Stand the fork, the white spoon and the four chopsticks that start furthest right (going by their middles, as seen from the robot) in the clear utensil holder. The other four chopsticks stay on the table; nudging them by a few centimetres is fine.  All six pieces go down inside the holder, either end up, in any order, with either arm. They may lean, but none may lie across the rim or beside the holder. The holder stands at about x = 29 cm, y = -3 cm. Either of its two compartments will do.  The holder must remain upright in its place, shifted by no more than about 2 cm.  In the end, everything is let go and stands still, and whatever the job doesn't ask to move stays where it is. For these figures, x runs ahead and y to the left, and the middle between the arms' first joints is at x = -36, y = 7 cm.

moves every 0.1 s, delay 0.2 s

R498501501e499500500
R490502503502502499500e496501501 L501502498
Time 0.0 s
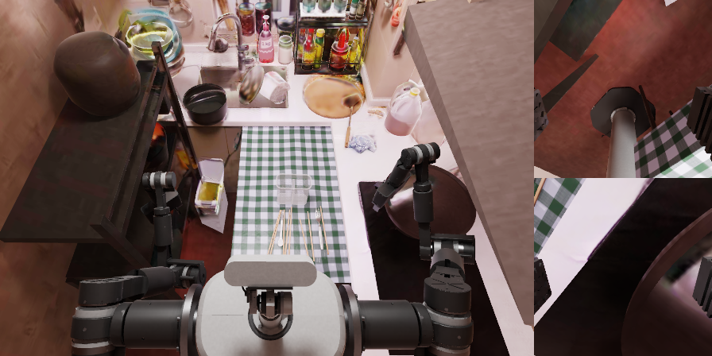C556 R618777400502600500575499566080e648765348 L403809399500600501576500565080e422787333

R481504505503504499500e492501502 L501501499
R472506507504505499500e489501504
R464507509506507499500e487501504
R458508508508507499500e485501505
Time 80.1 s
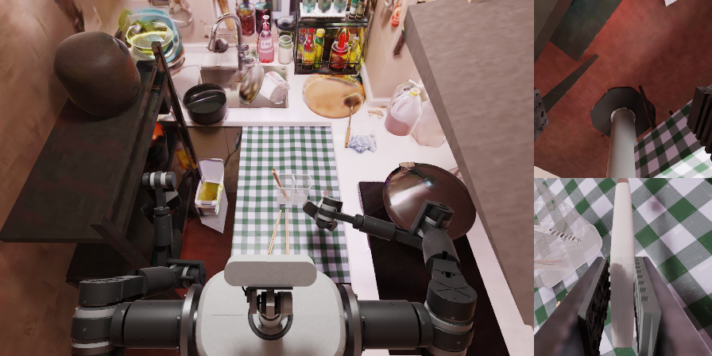C556 R558810414505581559573537443013e640754357 L403809399500600501576500565080e422787333

R466409529490522532490e478472521
R471417519491517528490e482475517
R478435512493512522490e487480512
R487459507496506513490e492488507
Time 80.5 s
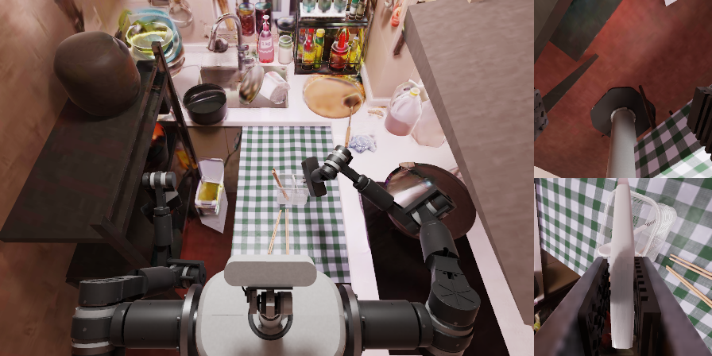C556 R544774428484587547522549416013e631744366 L403809399500600501576500565080e422787333

R496484503499502504490e496495503
R499497500
R499500500
hold
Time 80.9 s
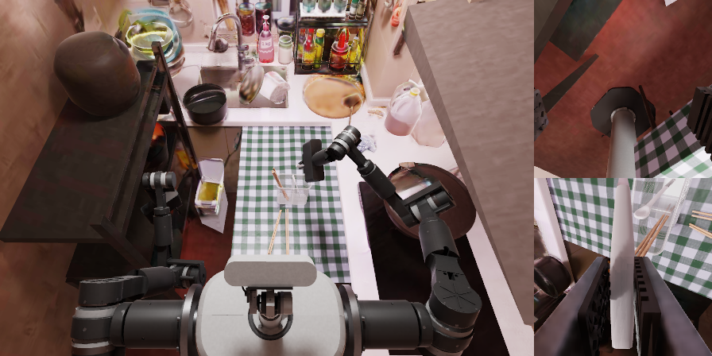C556 R540759431473586544506547412013e628739369 L403809399500600501576500565080e422787333

hold
R499498503496502503490e497502500
R497496510487506511490e488506500
R494494517478509520490e479511500
R493494518473510525490e475512500
R492494513474508524490e476511499
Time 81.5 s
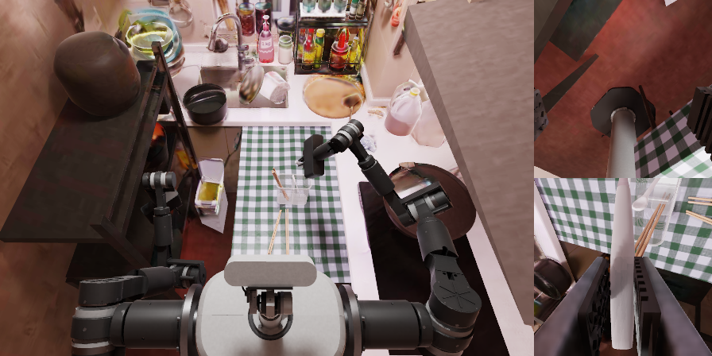C556 R539757434466587535496535407013e625740369 L403809399500600501576500565080e422787333

R495496508483505517490e483507499
R497498503493502507490e493503499
hold
hold
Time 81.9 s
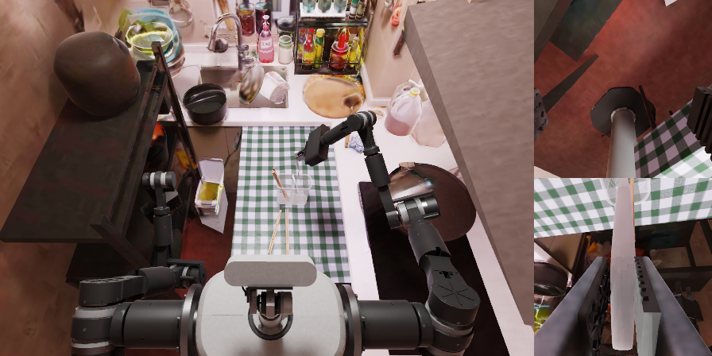C556 R537755439444582514481504402013e617744369 L403809399500600501576500565080e422787333

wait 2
R503525503e504514493
R511582507500500501490e512542477
R520627501e518560462
R521611492e515549465
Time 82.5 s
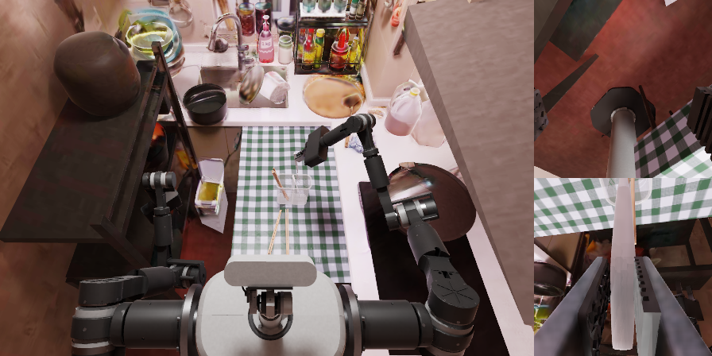C556 R536763440442580514482504402013e617748367 L403809399500600501576500565080e422787333

R512553491497501498490e507522483
R503512497
hold
hold
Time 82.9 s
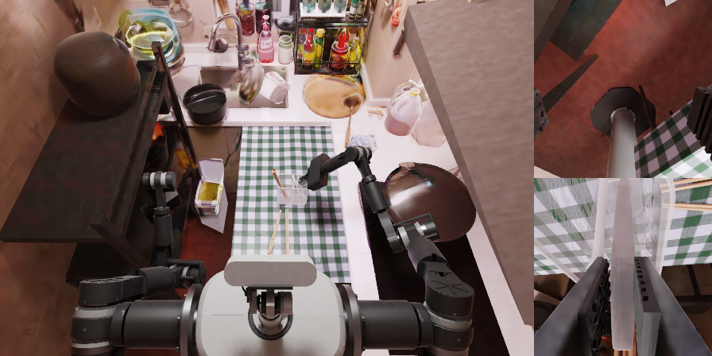C556 R543798438443581512482501402013e622764356 L403809399500600501576500565080e422787333

hold
R500500500500500500515
R500500500500500500515
R500500500500500500507
hold
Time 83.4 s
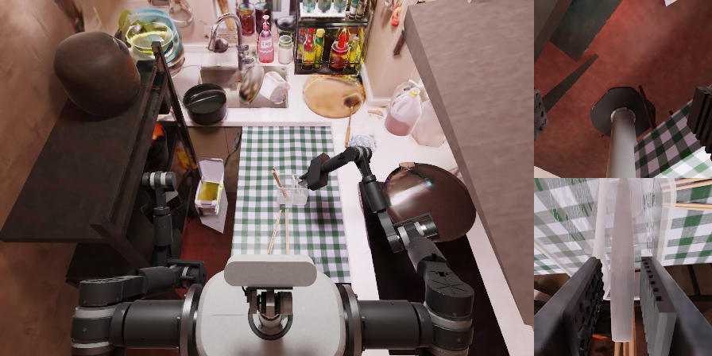C556 R543798438443581512482502402024e622764357 L403809399500600501576500565080e422787333

hold
hold
R504496500
R508492500
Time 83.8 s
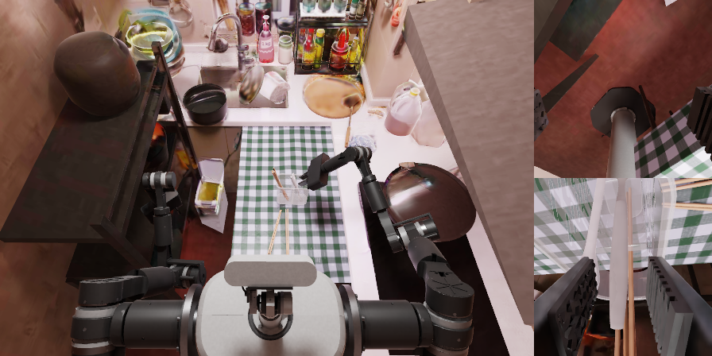C556 R543798438443581512482502402027e622764357 L403809399500600501576500565080e422787333

R509490498
R508490497
R505490494
R502490491
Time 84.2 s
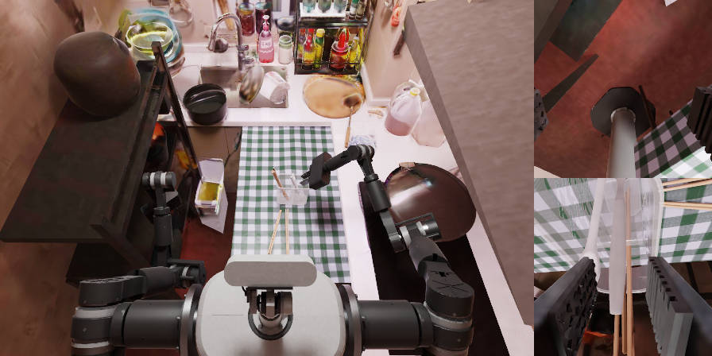C556 R544795437443581512482501402027e623763357 L403809399500600501576500565080e422787333

R501491491500500500515
R501491491500500500515
R501491490
R501491490
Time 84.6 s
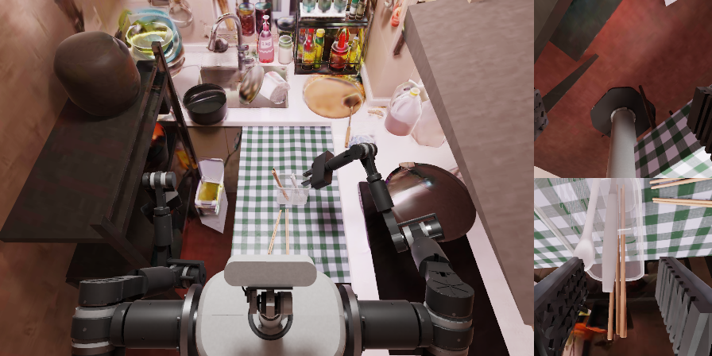C556 R545790435443581512482502402038e625763356 L403809399500600501576500565080e422787333

R501491491
R501491491
R501490491
R501491491
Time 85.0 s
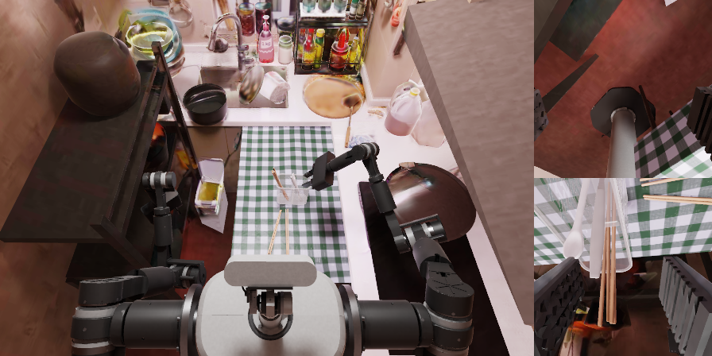C556 R545785430443581512482502402042e628764356 L403809399500600501576500565080e422787333

R501495494
hold
hold
hold
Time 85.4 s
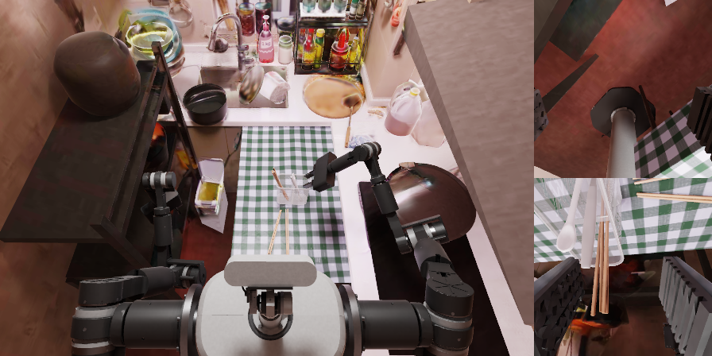C556 R546782427443581512482502402042e629764355 L403809399500600501576500565080e422787333

hold
hold
hold
hold
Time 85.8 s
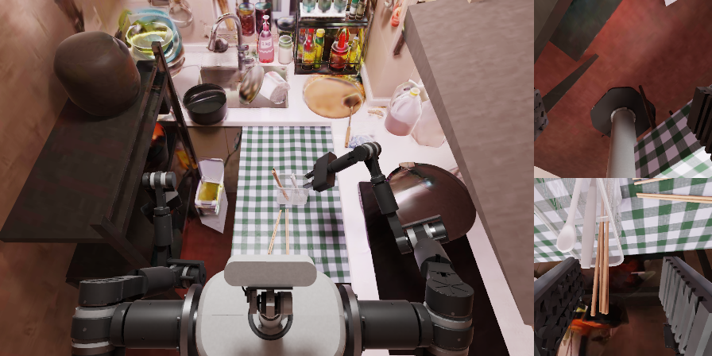C556 R546782427443581512482502402042e629764355 L403809399500600501576500565080e422787333

hold
hold
hold
hold
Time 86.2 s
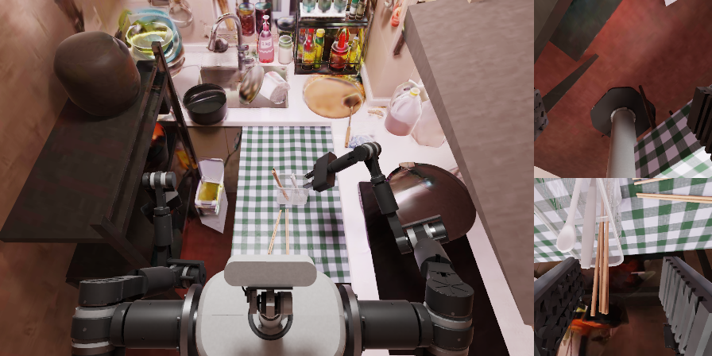C556 R546782427443581512482502402042e629764355 L403809399500600501576500565080e422787333

hold
hold
hold
hold
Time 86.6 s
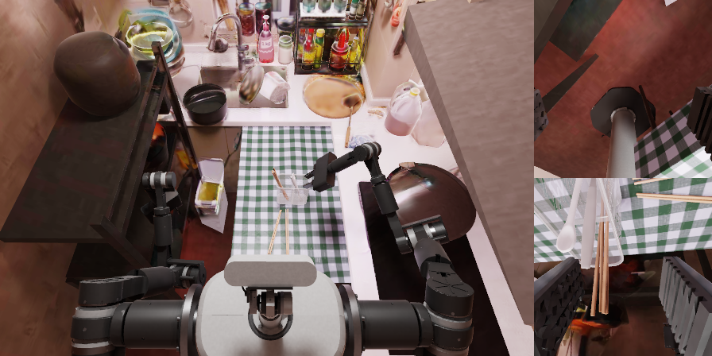C556 R546782427443581512482502402042e629764355 L403809399500600501576500565080e422787333

done
